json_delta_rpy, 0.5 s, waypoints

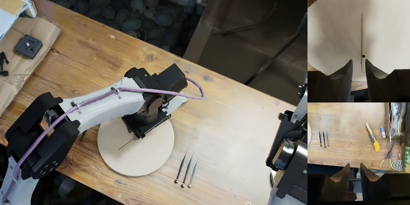R 280 -268 322, 48 1 -88, 1 -100 -1, 17. L 304 40 29, 1 -1 -100, -54 -84 0, 20. Camera 20 -113 1111, 33 12 -94, 35 -94 0

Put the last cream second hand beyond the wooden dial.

{"right": {"position": {"x": 0.4, "y": -0.3, "z": -0.1}, "rotation": {"roll": -0.2, "pitch": -0.1, "yaw": -0.2}, "grip": 0.18}, "left": {"position": {"x": -4.1, "y": 0.8, "z": -12.1}, "rotation": {"roll": 0.8, "pitch": 1.5, "yaw": 0.5}}}
